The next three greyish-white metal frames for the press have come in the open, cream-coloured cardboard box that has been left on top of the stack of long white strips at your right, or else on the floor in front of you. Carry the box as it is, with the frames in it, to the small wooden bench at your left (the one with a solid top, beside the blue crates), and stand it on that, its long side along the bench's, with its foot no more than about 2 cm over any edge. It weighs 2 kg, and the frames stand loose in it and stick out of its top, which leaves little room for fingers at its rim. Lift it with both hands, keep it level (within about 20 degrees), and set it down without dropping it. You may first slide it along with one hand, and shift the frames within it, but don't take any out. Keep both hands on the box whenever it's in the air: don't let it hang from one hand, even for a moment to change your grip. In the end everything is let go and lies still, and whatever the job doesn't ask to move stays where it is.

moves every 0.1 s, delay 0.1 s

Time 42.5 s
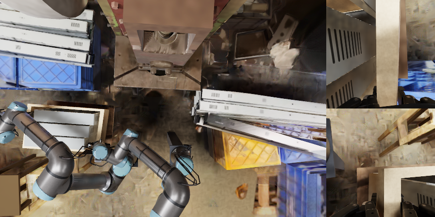C593 R405828177470595494405471513036 L298828230527596512404525513034

R500507501 L502510498
R500507501 L502510498
R501506501 L502509498
R501506501 L502509498
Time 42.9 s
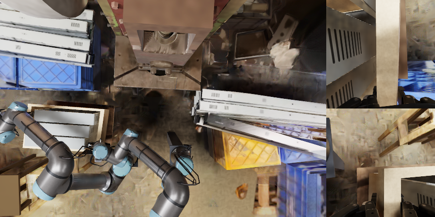C593 R405829177470595494405471513036 L298829230527596512404525513034

R501506501 L502509498
R500506501 L502509499
R500507501 L502509499
R500507501 L502510499
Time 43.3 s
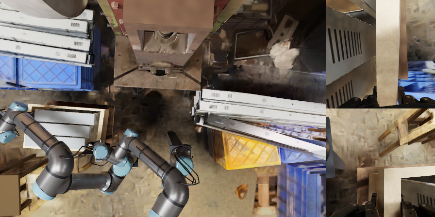C593 R405829177470595494405471513036 L298829230527596512404525513034

R500506501 L502509499
R501506501 L502509499
R501506501 L502509499
R501505501 L502508499
